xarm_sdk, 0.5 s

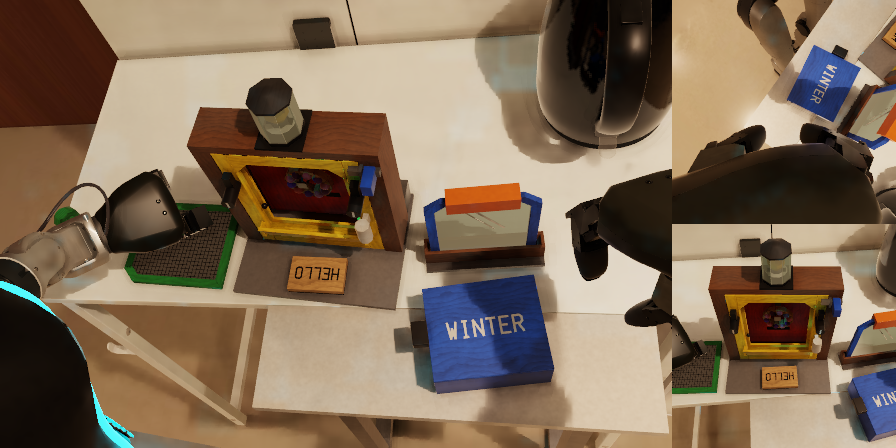R 253 -266 188, -25 25 -94, 74 67 -2, 33, tips -30 63 127, -28 104 123, -56 44 54. L 352 226 16, 48 17 -86, 36 -93 1, 0, tips 5 84 126, 0 88 128, 43 41 59. Camera 22 -196 708, 44 27 -86, 21 -96 -20
right.set_servo_cartesian([252.5, -266.3, 187.6, -178.6, -20.7, 131.6])
right.set_gripper_position(297)
right.move_thumb(-30.3, 62.8, 127.3)
right.move_index(-28.1, 104.3, 122.8)
right.move_middle(-56.1, 44.4, 54.1)
left.set_servo_cartesian([352.5, 225.9, 15.8, 179.1, -30.4, 21.5])
left.set_gripper_position(0)
left.move_thumb(5.1, 83.7, 126.1)
left.move_index(-0.1, 87.6, 128.3)
left.move_middle(43.0, 41.0, 58.7)

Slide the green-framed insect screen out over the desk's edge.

right.set_servo_cartesian([252.5, -266.4, 187.7, -178.7, -20.6, 131.5])
right.set_gripper_position(262)
right.move_thumb(-30.4, 62.0, 127.4)
right.move_index(-28.3, 104.9, 122.9)
right.move_middle(-56.0, 44.4, 53.8)
left.set_servo_cartesian([336.3, 224.6, 12.1, 180.5, -29.2, 21.3])
left.move_thumb(5.0, 84.5, 125.7)
left.move_index(0.1, 88.5, 128.7)
